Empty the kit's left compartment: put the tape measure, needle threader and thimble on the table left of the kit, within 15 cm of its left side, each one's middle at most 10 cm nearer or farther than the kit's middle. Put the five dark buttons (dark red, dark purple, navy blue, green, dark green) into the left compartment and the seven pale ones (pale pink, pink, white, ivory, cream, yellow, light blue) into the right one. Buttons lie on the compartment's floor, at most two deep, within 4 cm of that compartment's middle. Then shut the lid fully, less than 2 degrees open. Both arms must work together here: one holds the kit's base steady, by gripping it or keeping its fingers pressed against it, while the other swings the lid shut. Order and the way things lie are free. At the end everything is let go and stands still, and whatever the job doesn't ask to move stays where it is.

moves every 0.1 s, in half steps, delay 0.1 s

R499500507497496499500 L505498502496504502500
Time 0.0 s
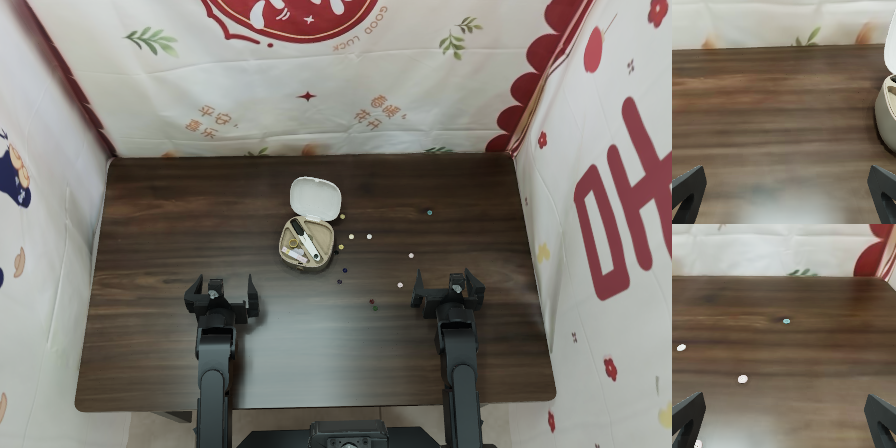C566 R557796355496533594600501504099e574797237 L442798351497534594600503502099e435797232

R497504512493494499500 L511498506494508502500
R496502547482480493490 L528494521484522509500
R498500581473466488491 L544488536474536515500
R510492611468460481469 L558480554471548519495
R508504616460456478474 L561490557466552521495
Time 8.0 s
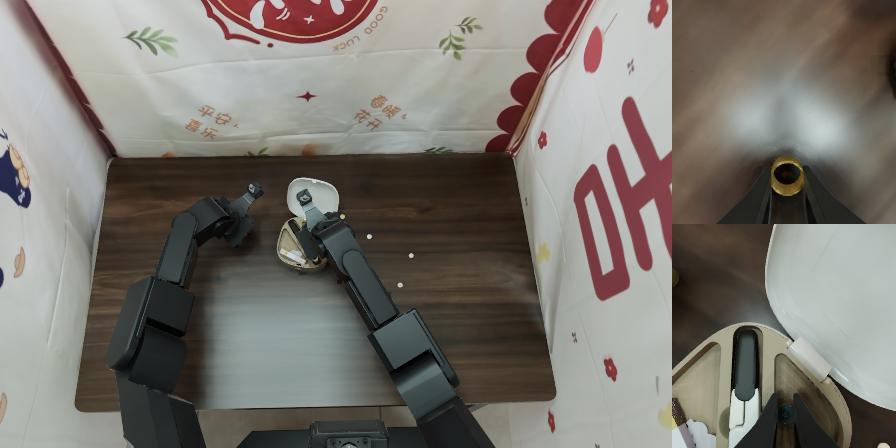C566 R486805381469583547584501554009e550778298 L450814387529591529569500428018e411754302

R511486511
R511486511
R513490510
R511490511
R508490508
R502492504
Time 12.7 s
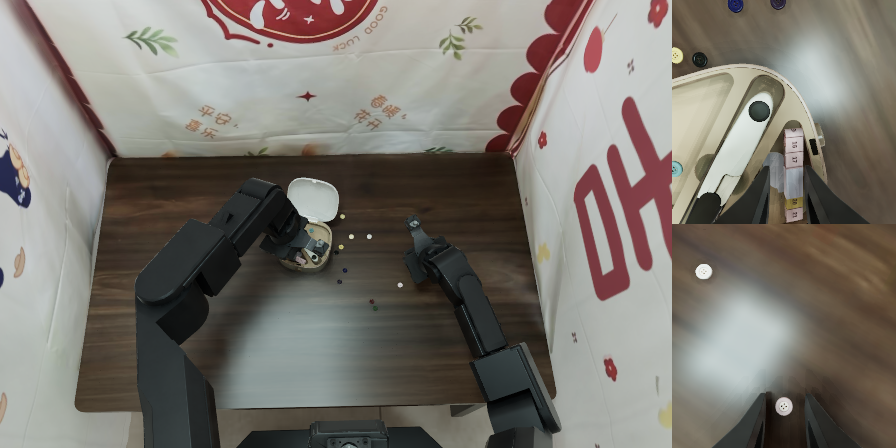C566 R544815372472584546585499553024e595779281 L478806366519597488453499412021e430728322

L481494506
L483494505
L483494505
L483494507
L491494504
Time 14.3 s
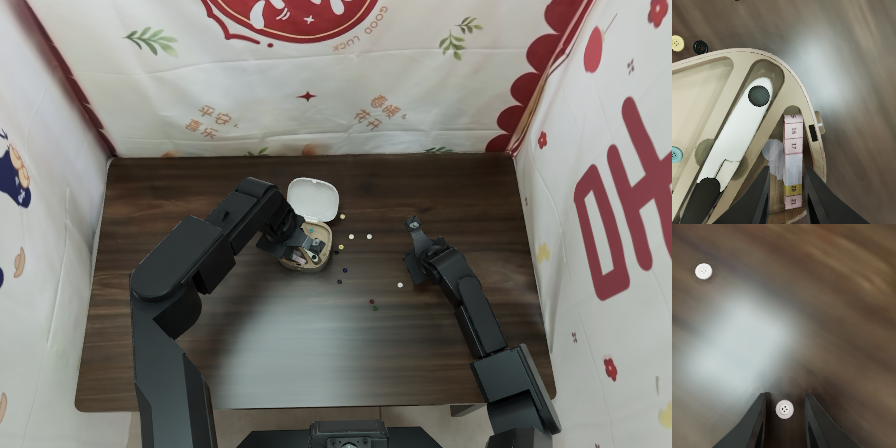C566 R543816372471583548585499553022e595780280 L476805367519598490454500411021e430724323

R503514497496502500489 L498510496
R505514496496502500493 L500510496
R507512497497502499493 L498512494e506488504
R509512496 L498514494e509486505
R509512496 L491506499500502504491
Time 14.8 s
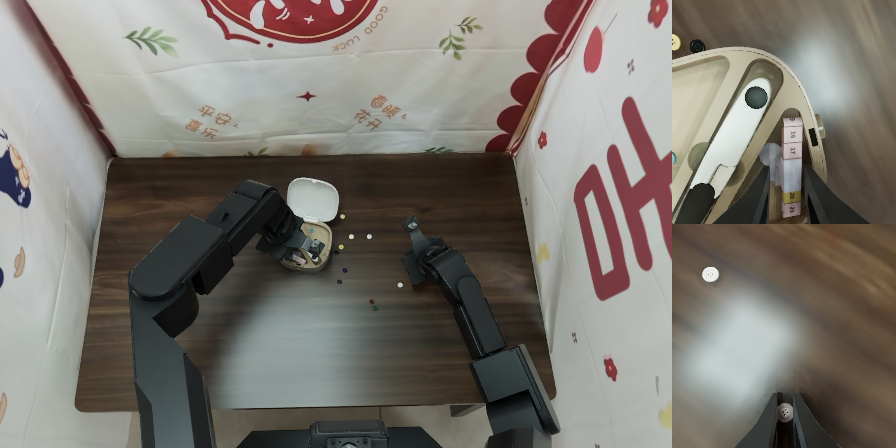C566 R542816372470583548584499554009e595780280 L476807366520597489454499411021e430723323

R509512496 L496502502501500502491
R509512496 L499502503500500500491
R509512496 L500500500
R509512496
R509512496 Le503490503
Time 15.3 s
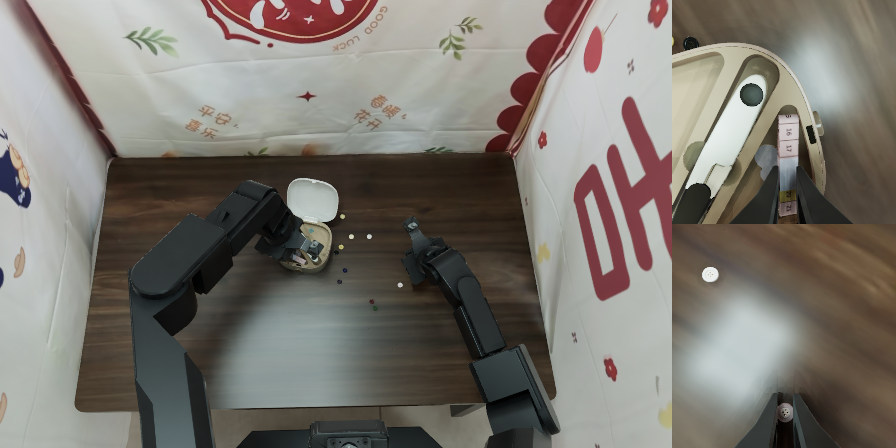C566 R542816372470583548584499554009e595780280 L476807366520597489453500412010e430722323

R507512497 Le505490502
R507512497
R509512496
R509512496 L504500500
R509512496 L504500500
R509512496
R507512497
R507512497
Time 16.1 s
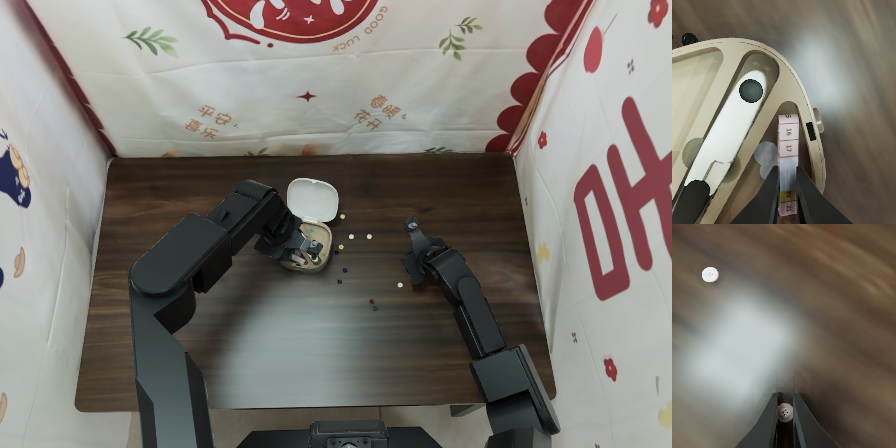C566 R542816372470583548584499554009e595780280 L475807367519598489453499411010e430721324

R509512496
R509512496
R509512496
R509512496 L501486502
R509512496 L501472506
R509490496 L502462510
R507468497 L503460507
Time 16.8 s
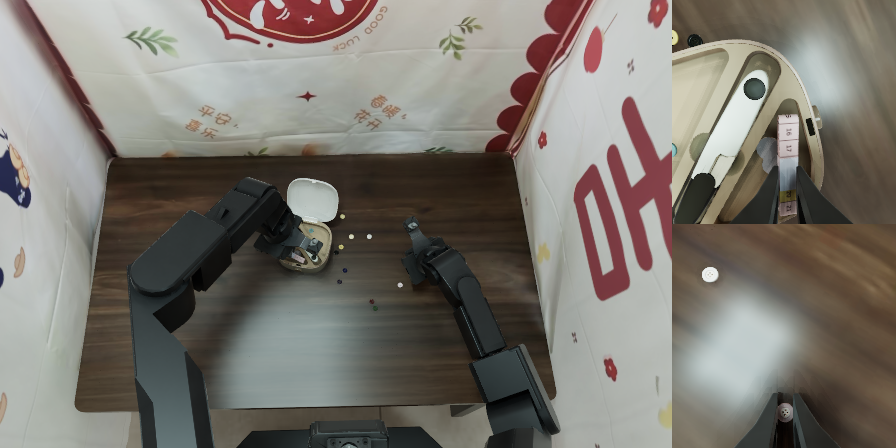C566 R543816371471583547585499553009e594780280 L475804367519598489454499411010e430718324

R496428502 L494464502
R483390512506500504500 L486464502e481464497
R440382528517500508500 L445474508e464462492
R405390543524502510500 L403488511504500505500
R360428540523500512500 L377514502
